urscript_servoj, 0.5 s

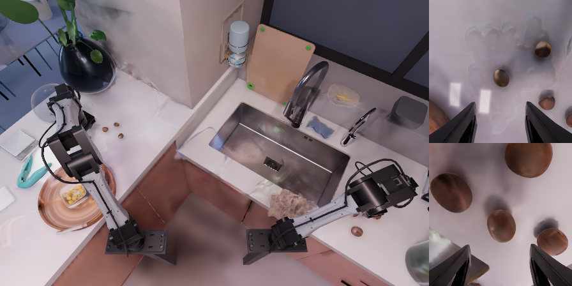R joints -71 134 87 -42 0 8, 137 -640 -63, 0 0 -100, -98 -20 0, 61. L joints 29 132 115 -61 -9 -33, 425 514 76, 11 23 -97, 89 -45 -1, 49. Camera -135 -20 968, 49 -1 -87, -1 -100 1
servoj([-1.2339, 2.3373, 1.5104, -0.7393, 0.0015, 0.1390]) # right
rq_move(97) # right
servoj([0.5076, 2.3098, 2.0134, -1.0655, -0.1511, -0.5835]) # left
rq_move(127) # left

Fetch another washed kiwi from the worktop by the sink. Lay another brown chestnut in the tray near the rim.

servoj([-1.2353, 2.3356, 1.5023, -0.7370, -0.0007, 0.1378]) # right
rq_move(96) # right
rq_move(129) # left
